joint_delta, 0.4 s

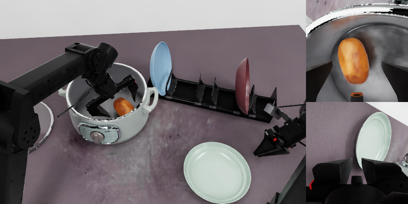R joints -36 101 64 -84 -31 -53, 208 -350 70, -12 67 -74, -13 73 68, 19. L joints -29 123 110 -62 15 -51, 399 54 82, 5 -35 -93, -35 87 -35, 93. Camera -165 -5 753, 65 -5 -76, -7 -100 1

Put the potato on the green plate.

R500500500500500500501 L497510492517501498435
